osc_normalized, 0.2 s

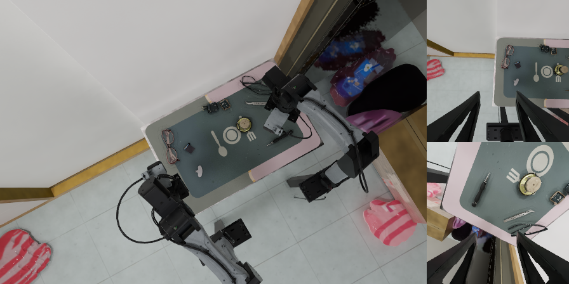R 300 -175 146, -3 -1 -100, 84 54 -3, 65. L 275 278 251, 47 0 -88, 2 -100 1, 58. Camera 193 158 1288, 11 -7 -99, -50 -86 0

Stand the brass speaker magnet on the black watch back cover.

[0.029, -0.024, -0.020, 0.002, -0.001, -0.021, -0.34, 0.000, 0.000, 0.000, 0.000, 0.000, 0.000, -0.20]
